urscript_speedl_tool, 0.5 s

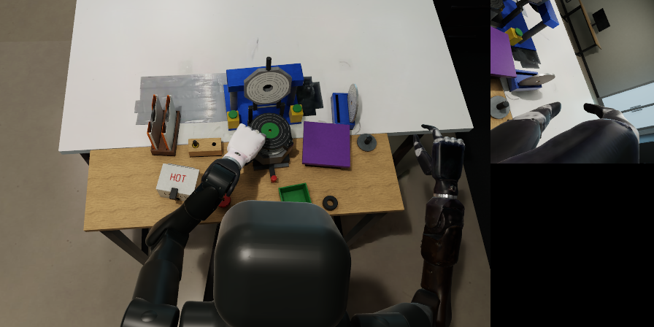R 447 924 488, -41 26 87, 32 -85 41, 25, tips -19 84 181, -20 128 191, -27 87 128, -44 92 126, -64 97 121. L 46 1050 498, 17 95 26, 50 -31 81, 18, tips -2 106 163, -4 149 168, 13 111 115, 30 104 112, 46 110 111. Camera 1180, 1 92 40, 100 -1 0

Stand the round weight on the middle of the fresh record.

speedl(in_tool([0.000, 0.000, 0.000, 0.00, 0.00, 0.00]), a=5) # right
rq_move(179) # right
set_thumb([0.000, 0.000, 0.000]) # right
set_index([0.000, 0.000, 0.000]) # right
set_middle([0.000, 0.000, 0.000]) # right
set_ring([0.000, 0.000, 0.000]) # right
set_little([0.000, 0.000, 0.000]) # right
speedl(in_tool([0.001, 0.000, -0.004, 0.00, -0.01, 0.00]), a=5) # left
rq_move(255) # left
set_thumb([0.000, 0.000, 0.000]) # left
set_index([0.000, 0.000, 0.000]) # left
set_middle([0.000, 0.000, 0.000]) # left
set_ring([0.000, 0.000, 0.000]) # left
set_little([0.000, 0.000, 0.000]) # left
